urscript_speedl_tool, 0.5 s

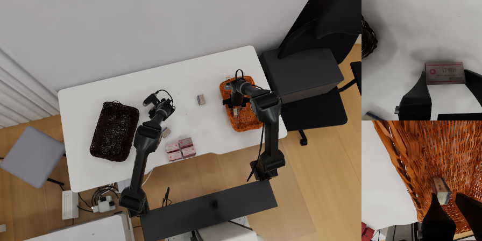R 297 1344 483, 14 97 -18, 99 -13 4, 36. L -133 1405 501, -29 91 30, 70 -1 71, 68. Camera 1428, 0 96 29, 100 0 0

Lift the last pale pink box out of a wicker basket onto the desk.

speedl(in_tool([-0.001, 0.005, 0.026, -0.01, 0.00, -0.02]), a=5) # right
rq_move(163) # right
speedl(in_tool([0.000, 0.000, -0.001, 0.00, 0.00, 0.00]), a=5) # left
rq_move(186) # left
